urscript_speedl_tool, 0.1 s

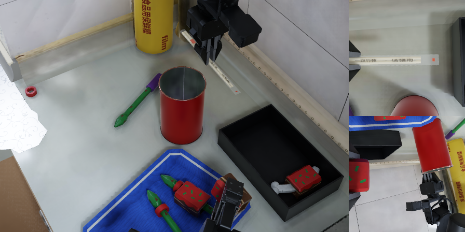R 87 695 430, 30 8 95, 23 -97 0, 42. L 70 736 802, -2 100 3, -86 0 -51, 9. Camera 829, 0 76 65, 100 0 0

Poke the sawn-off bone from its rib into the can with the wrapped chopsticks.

speedl(in_tool([-0.023, -0.022, -0.024, 0.04, -0.03, -0.01]), a=5) # right
rq_move(255) # right
speedl(in_tool([0.004, -0.003, 0.169, 0.01, 0.07, -0.04]), a=5) # left
rq_move(255) # left
